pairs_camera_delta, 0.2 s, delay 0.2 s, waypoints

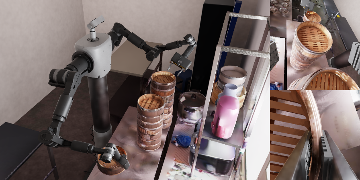R -83 505 1588, 20 63 75, 77 38 -52, 9. L 295 -141 1825, -59 78 -19, -80 -56 20, 80. Camera 1540, 0 -83 -56

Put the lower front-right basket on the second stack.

R: position x=+93 y=-158 z=-43 rotation rx=-0.4 ry=+1.4 rz=-0.2 grip=-9 | L: position x=+1 y=+0 z=+0 rotation rx=+0.0 ry=-0.5 rz=+0.0
